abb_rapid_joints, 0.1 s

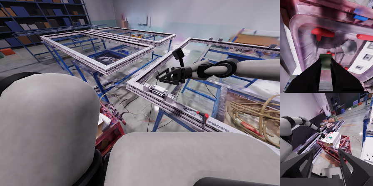R joints -75 76 -79 -120 85 8 -60, 372 -32 443, -12 98 -16, 89 3 -45, 68. L joints -40 92 -91 -68 -50 -28 3, 141 599 101, 5 7 -100, -85 53 0, 22. Torso joints 593. Base. Camera 65 61 661, 70 0 -72, 0 -100 0
T_ROB_R: MoveAbsJ [-75.3,76.0,-78.9,-119.9,85.3,7.6,-59.7], vmax, fine, tool0;
T_ROB_R: g_MoveTo 67.7;
T_ROB_L: MoveAbsJ [-40.2,91.8,-90.6,-68.2,-49.7,-28.2,3.3], vmax, fine, tool0;
T_ROB_L: g_MoveTo 22.3;
Set_torso [592.5];
Set_base [0.0,0.0,0.0];

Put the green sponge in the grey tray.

T_ROB_R: g_MoveTo 67.6;
T_ROB_L: MoveAbsJ [-37.0,87.2,-90.6,-62.1,-48.4,-25.4,5.9], vmax, fine, tool0;
T_ROB_L: g_MoveTo 0.0;
